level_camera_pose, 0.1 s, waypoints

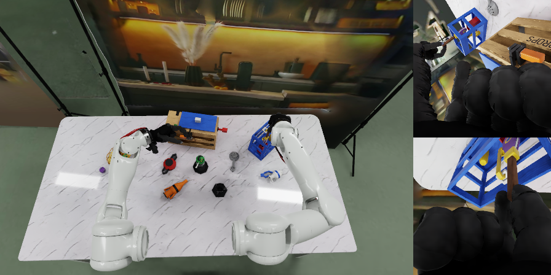R 314 1064 658, -49 85 20, -62 -18 -76, 8, tips 7 -137 187, 9 -166 189, 10 -130 121, 20 -128 110, 29 -125 98. L -110 1044 584, 86 22 -45, 35 38 86, 43, tips -51 129 184, -46 192 185, -16 137 116, -2 136 108, 9 134 100. Camera 1298, 0 87 50, 100 0 0
R579766415451585520438482424008t500500500i500500500m500500500r500500500l500500500 L473761396586522455535538586043t500500500i500500500m500500500r500500500l500500500

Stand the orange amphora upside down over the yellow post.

R579768414451585520438482424000i500499500 L473761396586523455535538586046t501501500i501499500
